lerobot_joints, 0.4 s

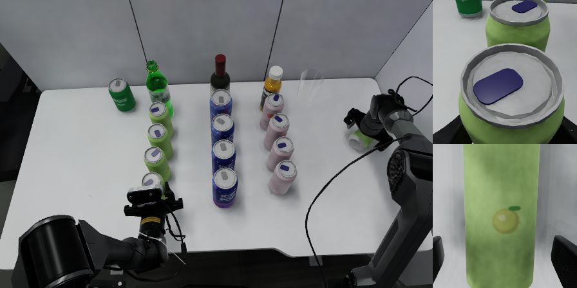R joints -13 126 -90 -12 48 45, 445 -453 46, 16 -19 -97, -79 -61 -1, 88. L joints -62 100 -20 -75 -58 15, 269 174 90, 86 10 -51, 11 -99 -1, 57. Camera -3 11 870, 46 -1 -89, -2 -100 0
{"right_j1.pos": -12.6, "right_j2.pos": 125.8, "right_j3.pos": -90.4, "right_j4.pos": -12.3, "right_j5.pos": 47.6, "right_j6.pos": 45.0, "right_grip.pos": 88, "left_j1.pos": -62.5, "left_j2.pos": 100.3, "left_j3.pos": -19.8, "left_j4.pos": -75.2, "left_j5.pos": -57.8, "left_j6.pos": 14.7, "left_grip.pos": 57}

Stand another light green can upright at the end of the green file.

{"right_j1.pos": -13.0, "right_j2.pos": 128.3, "right_j3.pos": -90.2, "right_j4.pos": -13.7, "right_j5.pos": 44.8, "right_j6.pos": 46.2, "right_grip.pos": 85, "left_j1.pos": -62.8, "left_j2.pos": 100.8, "left_j3.pos": -19.5, "left_j4.pos": -75.1, "left_j5.pos": -58.1, "left_j6.pos": 14.1, "left_grip.pos": 81}
